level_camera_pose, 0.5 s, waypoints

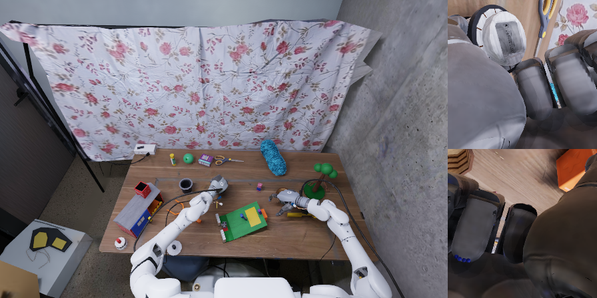R 291 1157 583, -25 97 -6, 27 1 -96, 78, tips -68 -125 231, -67 -216 231, -26 -142 131, -7 -150 124, 12 -154 121. L -29 1187 740, -28 77 58, 57 -35 74, 57, tips -59 133 229, -61 202 228, -20 146 129, -1 149 124, 18 153 119. Camera 1251, 0 75 66, 100 0 0
R573789396475597494527501404078t500500500i500500500m500500500r500500500l500500500 L493797435472577558557465574057t500500500i500500500m500500500r500500500l500500500

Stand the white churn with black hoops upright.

R573789396475597494527501404080i500501500 L491796433457559568575482563013
